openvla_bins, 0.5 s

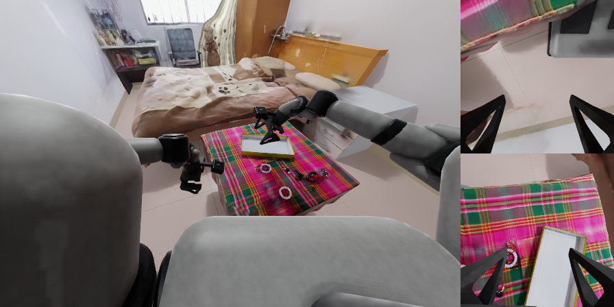R 129 -83 570, -56 52 65, -15 -83 54, 89. L -132 112 513, -1 71 71, 2 71 -71, 89. Base. Camera 535, 1 -68 -73

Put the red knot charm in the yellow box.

107 172 134 111 161 94 252 128 128 128 128 128 128 253 128 128 128
